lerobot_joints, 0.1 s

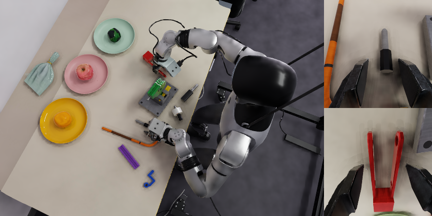R joints -89 -32 91 62 -19 -52 51, 352 -135 18, 7 -1 -100, 33 94 1, 59. L joints -12 42 -30 -26 -59 30 46, 290 129 10, 82 -5 -57, -5 -100 0, 40. Camera 153 304 972, 12 -27 -96, -91 -40 0
{"right_j1.pos": -88.7, "right_j2.pos": -32.1, "right_j3.pos": 90.8, "right_j4.pos": 61.8, "right_j5.pos": -18.9, "right_j6.pos": -51.7, "right_j7.pos": 51.1, "right_grip.pos": 72, "left_j1.pos": -11.7, "left_j2.pos": 42.0, "left_j3.pos": -30.2, "left_j4.pos": -26.3, "left_j5.pos": -58.6, "left_j6.pos": 29.7, "left_j7.pos": 46.5, "left_grip.pos": 49}

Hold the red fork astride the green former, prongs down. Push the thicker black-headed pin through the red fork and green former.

{"right_j1.pos": -88.3, "right_j2.pos": -31.2, "right_j3.pos": 91.2, "right_j4.pos": 63.2, "right_j5.pos": -19.1, "right_j6.pos": -52.8, "right_j7.pos": 50.8, "right_grip.pos": 73, "left_j1.pos": -11.9, "left_j2.pos": 41.8, "left_j3.pos": -30.3, "left_j4.pos": -26.2, "left_j5.pos": -58.6, "left_j6.pos": 29.3, "left_j7.pos": 45.8, "left_grip.pos": 47}
